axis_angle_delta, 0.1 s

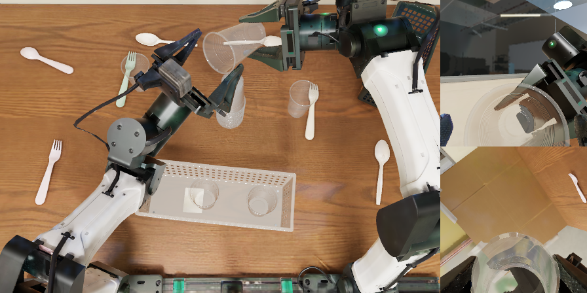R 411 -17 358, 15 94 -31, -59 -16 -79, 54. L 361 36 385, 66 -63 40, -70 -72 2, 90. Camera 25 35 904, 33 -1 -94, 0 -100 1

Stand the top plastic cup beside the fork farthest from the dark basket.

right position: 0.0 0.0 0.0; gripper: 5.4
left position: 0.2 -0.4 0.0; rotation: 0.41 0.82 -0.39 1.3; gripper: 9.1
